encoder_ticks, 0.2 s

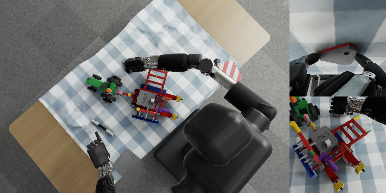R joints -97 -25 92 -34 53 -7 -3, 552 -39 10, 58 -2 -81, 4 100 1, 61, tips 15 6 146, -2 90 141, -2 40 81, -17 39 79, -33 39 78. L joints -92 90 -108 -99 4 20 45, 381 325 143, 64 -29 -71, 57 -45 69, 41, tips 6 21 147, 21 85 138, 14 40 79, 28 40 75, 44 41 72. Camera 292 112 1104, 7 -7 -99, -70 -72 0
948,1762,3091,1659,2645,1966,2011,61,15,6,146,-2,90,141,-2,40,81,-17,39,79,-33,39,78,1002,3073,816,918,2097,2271,2565,41,6,21,147,21,85,138,14,40,79,28,40,75,44,41,72

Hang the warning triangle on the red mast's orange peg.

935,1744,3088,1629,2640,1964,2028,45,15,6,146,-2,90,141,-2,40,81,-17,39,79,-33,39,78,1002,3073,816,918,2097,2271,2565,47,6,21,147,21,85,138,14,40,79,28,40,75,44,41,72
